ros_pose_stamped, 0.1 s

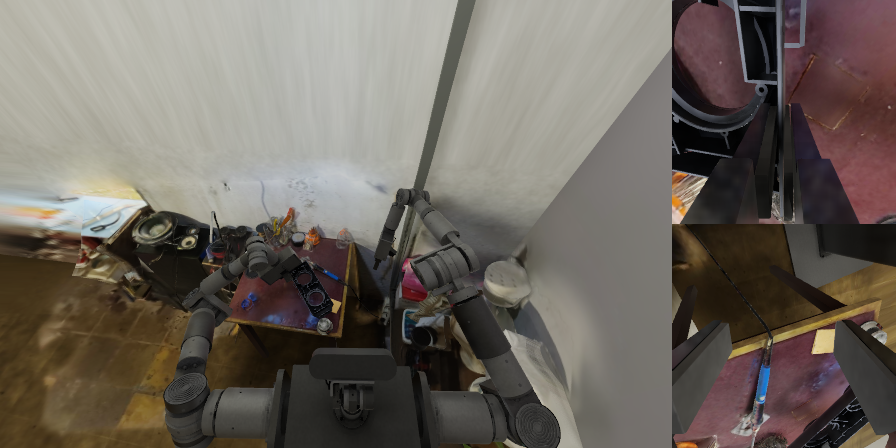R 520 -112 517, -29 23 -93, -91 25 34, 47. L 493 234 450, 14 -24 -96, -51 81 -28, 3. Camera -98 15 1470, 65 3 -76, 2 -100 -2
right_pose: {position: {x: 0.5200, y: -0.1117, z: 0.5169}, orientation: {x: 0.583, y: -0.791, z: -0.181, w: 0.047}}
right_gripper: {position: 0.0466}
left_pose: {position: {x: 0.4928, y: 0.2344, z: 0.4498}, orientation: {x: -0.273, y: 0.952, z: -0.135, w: 0.036}}
left_gripper: {position: 0.0030}

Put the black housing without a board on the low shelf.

right_pose: {position: {x: 0.5201, y: -0.1116, z: 0.5169}, orientation: {x: 0.583, y: -0.791, z: -0.181, w: 0.047}}
right_gripper: {position: 0.0464}
left_pose: {position: {x: 0.4746, y: 0.1621, z: 0.4553}, orientation: {x: -0.413, y: 0.899, z: -0.131, w: 0.059}}
left_gripper: {position: 0.0000}
